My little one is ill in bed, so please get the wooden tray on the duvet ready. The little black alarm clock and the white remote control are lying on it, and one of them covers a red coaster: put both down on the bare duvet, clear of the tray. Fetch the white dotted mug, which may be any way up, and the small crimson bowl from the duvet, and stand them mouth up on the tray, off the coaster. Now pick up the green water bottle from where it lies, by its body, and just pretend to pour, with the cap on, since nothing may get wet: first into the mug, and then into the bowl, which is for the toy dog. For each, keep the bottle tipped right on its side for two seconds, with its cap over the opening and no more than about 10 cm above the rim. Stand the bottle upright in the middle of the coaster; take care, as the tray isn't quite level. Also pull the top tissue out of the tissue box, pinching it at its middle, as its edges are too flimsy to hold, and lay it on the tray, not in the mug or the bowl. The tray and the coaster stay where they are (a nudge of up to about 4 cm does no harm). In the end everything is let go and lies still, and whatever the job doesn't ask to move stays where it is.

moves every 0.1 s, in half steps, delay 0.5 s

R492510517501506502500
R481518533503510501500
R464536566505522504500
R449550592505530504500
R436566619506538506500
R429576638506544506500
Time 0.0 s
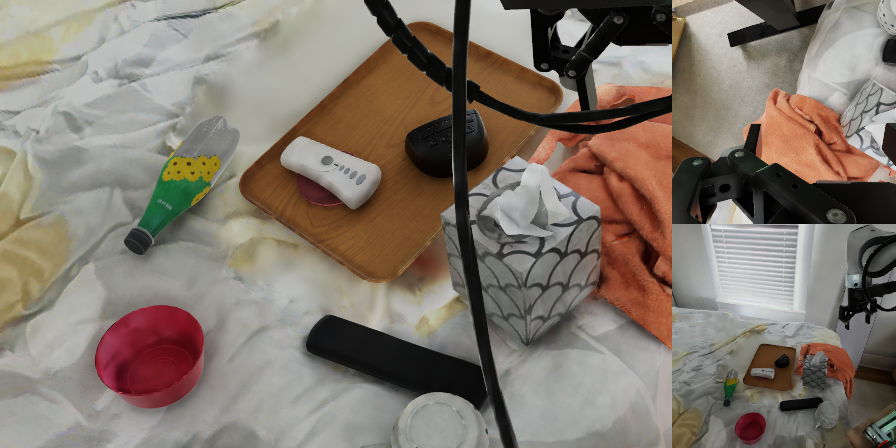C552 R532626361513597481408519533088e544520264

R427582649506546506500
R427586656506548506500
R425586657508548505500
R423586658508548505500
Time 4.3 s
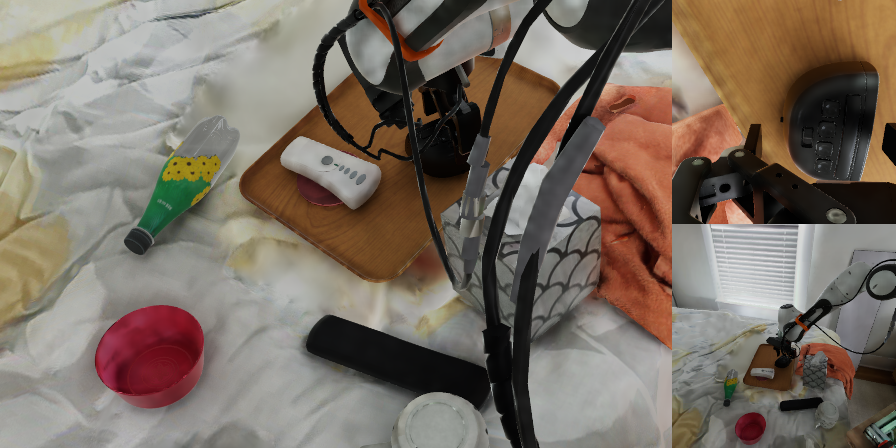C552 R493711437499600499465501594088e535577350

R497504507
R499502506
R498502504
R498502504
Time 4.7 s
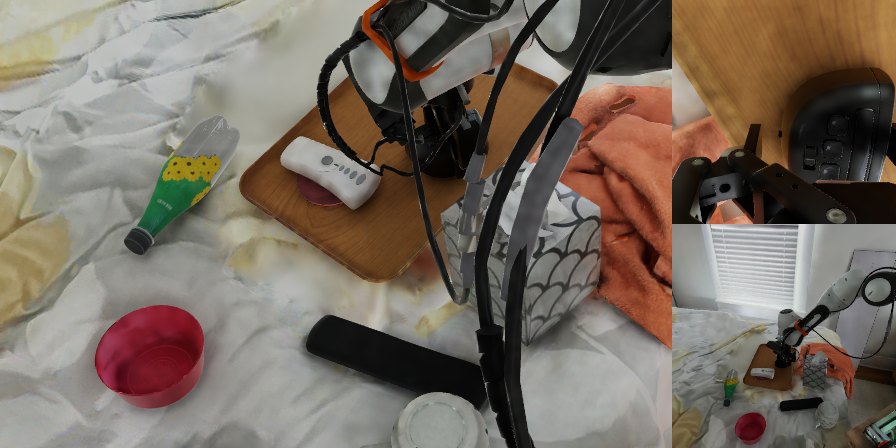C552 R493716437499600499465501594088e534581351

hold
hold
hold
hold
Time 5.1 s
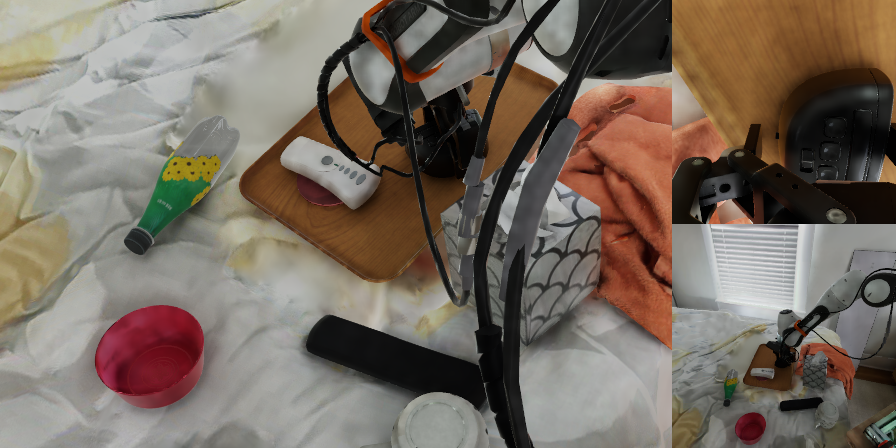C552 R492717438499600499465500594088e534582351

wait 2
R500500500500502500460
R500500500500502500460
R499500498500502500460
R499500498500502500460
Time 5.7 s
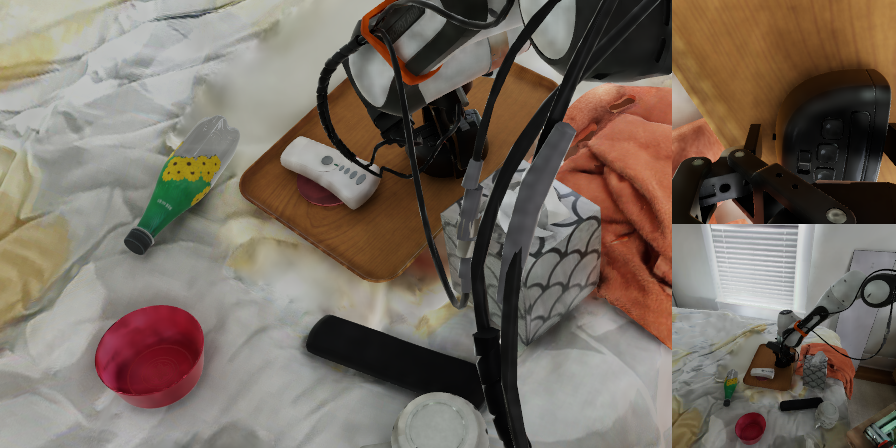C552 R492717438499600500465500594088e534583351

R501500497498502501460
R501500497498500501460
R501500497498500501460
hold
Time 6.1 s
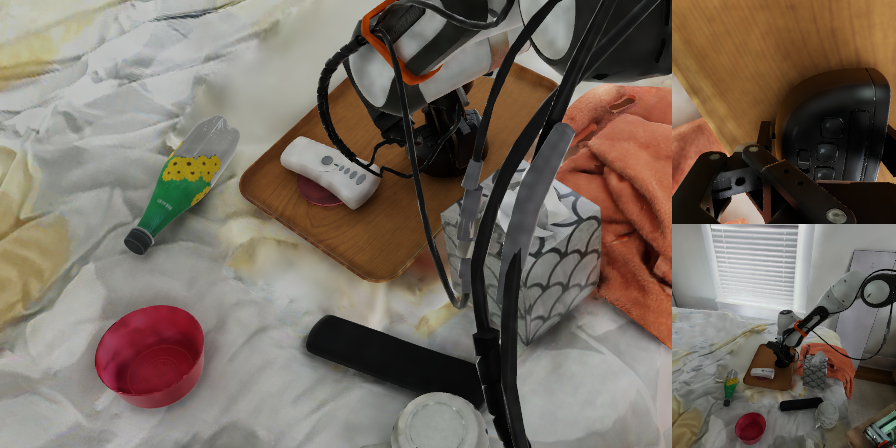C552 R492717438499600500465500594069e534583351

hold
hold
hold
R500480496
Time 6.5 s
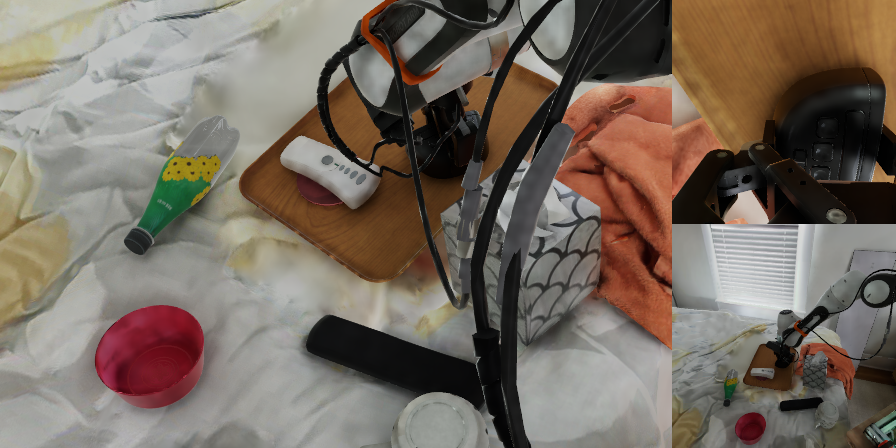C552 R492717438499600500465500594069e534582351

R500458496
R485420488499494498490
R470384479499488498490
R430382450499468498490
R395394422498450497490
R373426398497436495490
R365456389498428494490
R366476391500424493490
R370482398501422494490
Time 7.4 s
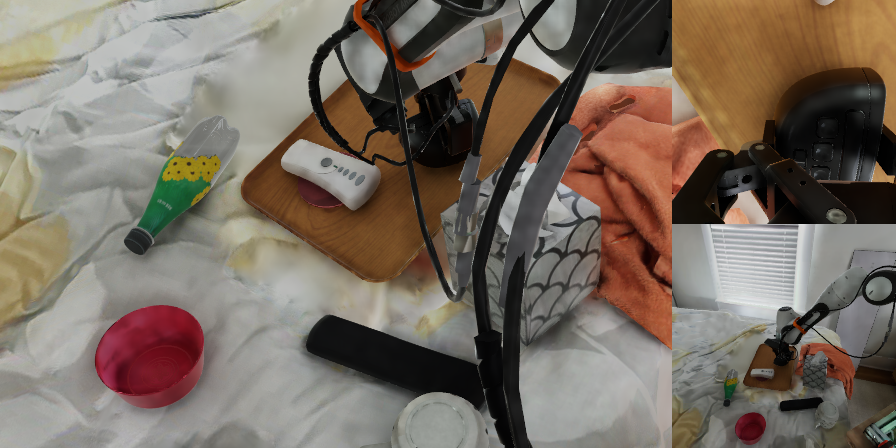C552 R488708439498600501463498593069e532578349

R373482406501422494490
R373480413502424496490
R371482417504424495490
R367486422504424495490
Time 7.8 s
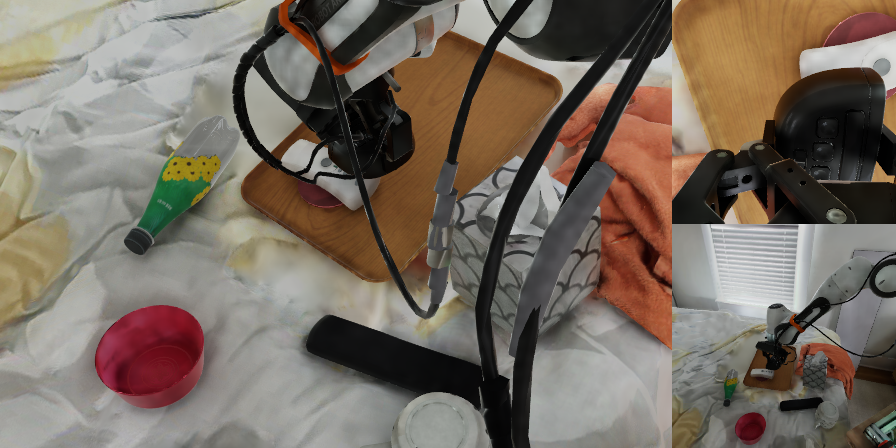C552 R468702427497600499440499580069e527572346

R380502435504432495490
R392514450503440498490
R427530475503456498490
R456540495503468498490
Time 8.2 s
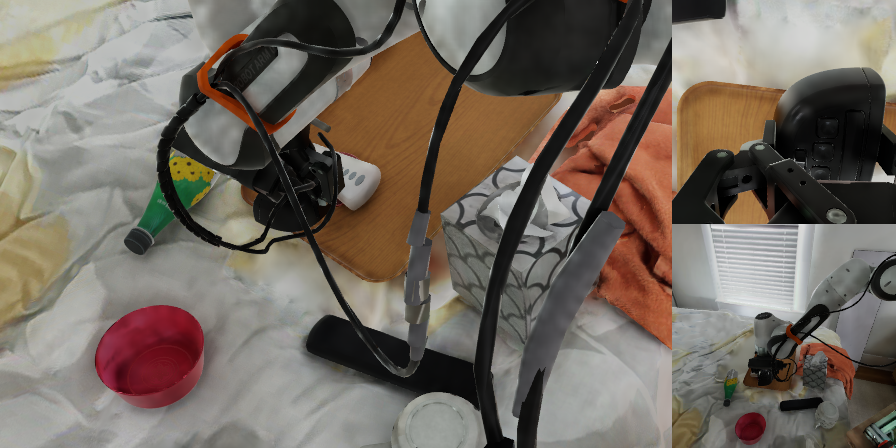C552 R444701409498600498413499550069e517572341

R481536512503480498490
R493526519503486498490
R497510521504490500490
R497496521504492500490
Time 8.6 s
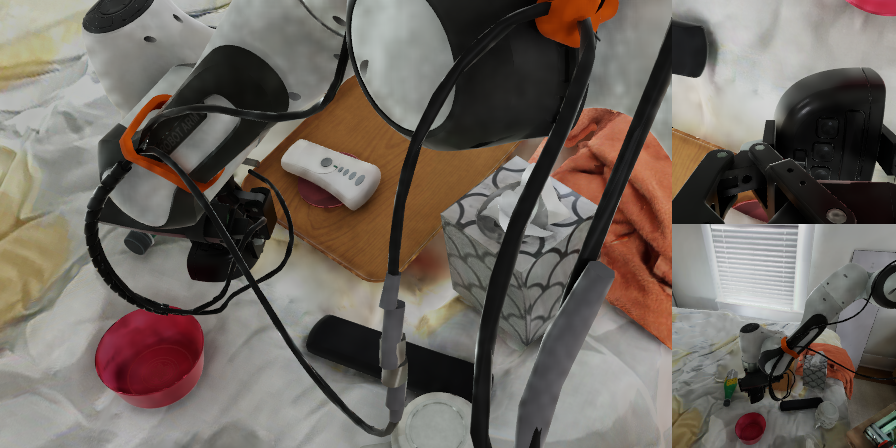C552 R426703397499600499403500523069e510575338

R497488518504492500490
R496486517504492500490
R498486515504492500490
R499488513504492500490
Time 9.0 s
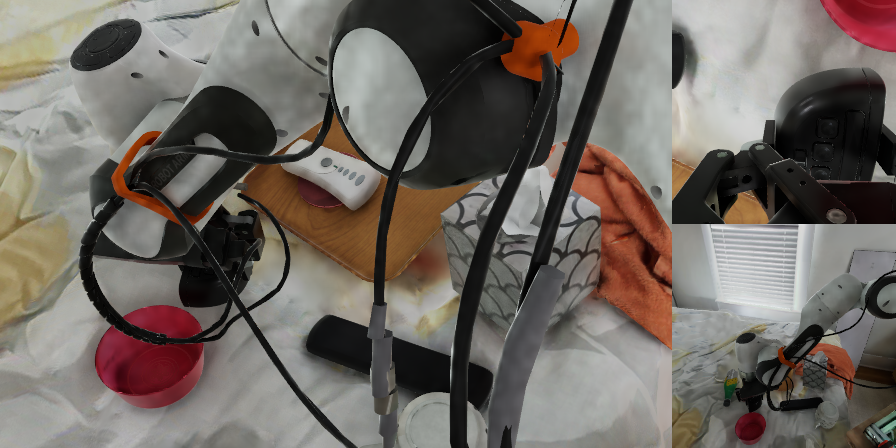C552 R424709396500600498402500518069e507581339

R499490510503494498490
R500492504
R500494500
R501496497
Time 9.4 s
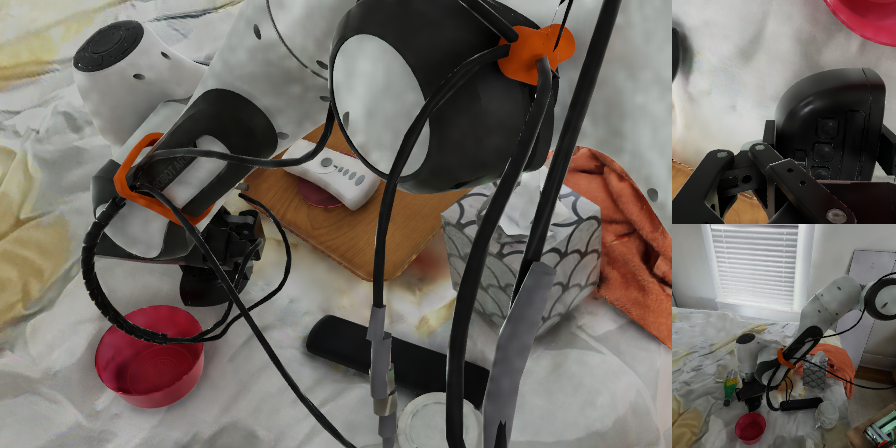C552 R424709397500600499402500517069e507582339

hold
hold
hold
hold
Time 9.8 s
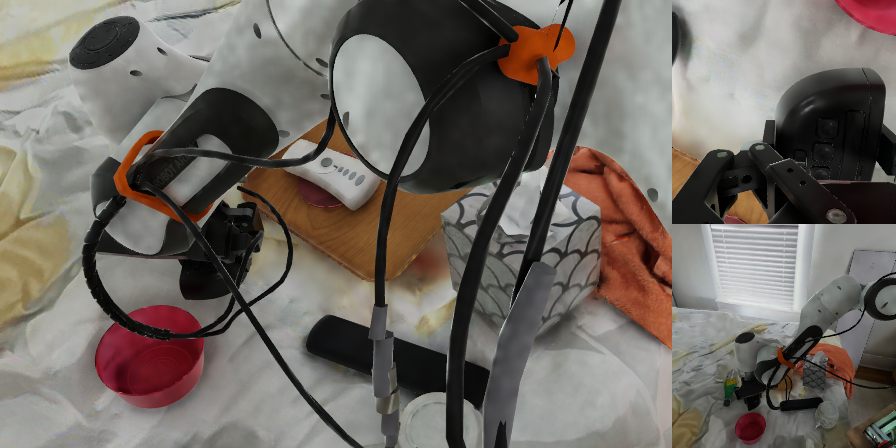C552 R424708398500600500401500515069e507582339

hold
R500504500
R498510501501500502490
R498514501
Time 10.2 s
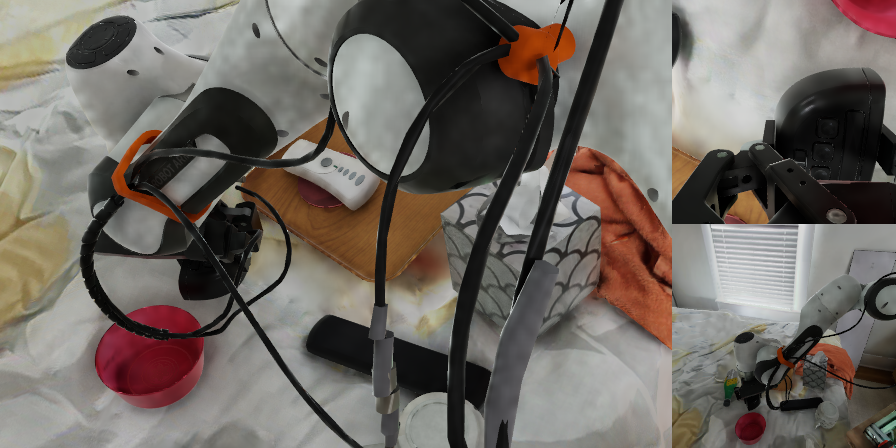C552 R424708398501600500401501514069e507582339

R497520502504500502490
R497526502
R495526503505500504490
R493528504506502506490
R492530505506502506490
R493528507506502506490
R494528506506504506490
R493528507506504506490
R494526506507504503490
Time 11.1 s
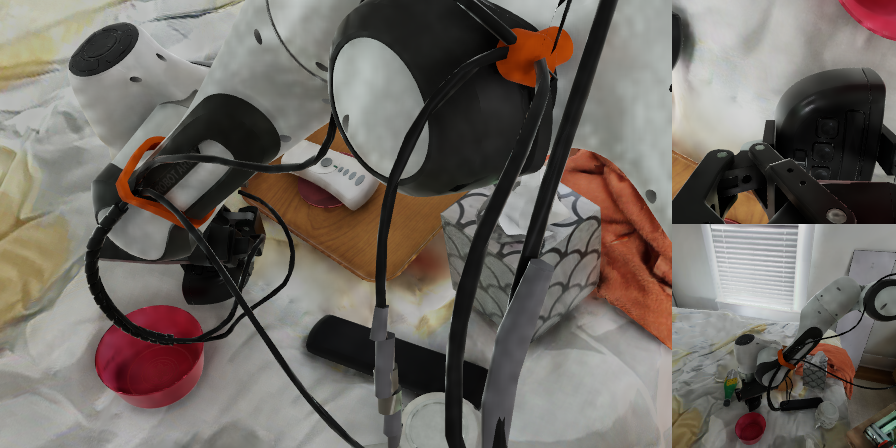C552 R424710398501600501401501513069e507583339

R494528506507504503490
R493528507507504503490
R491526508507504503490
R491528508507504503490
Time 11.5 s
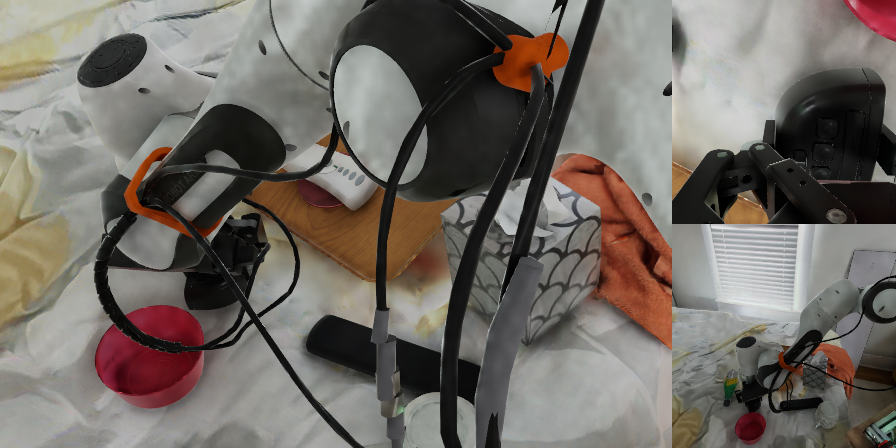C552 R424713398499600501401499513069e507584339

R491528508507504503490
R489528509506504501490
R491534508506504501490
R491538508504504502490
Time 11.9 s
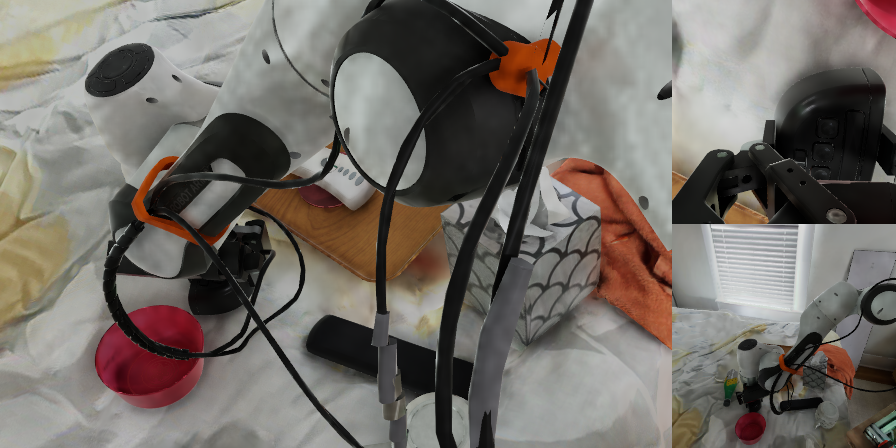C552 R424715397499600501401499513069e506585339

R493540507504504502490
R492542505504504502490
R492544505504504502490
R500500500500500500490
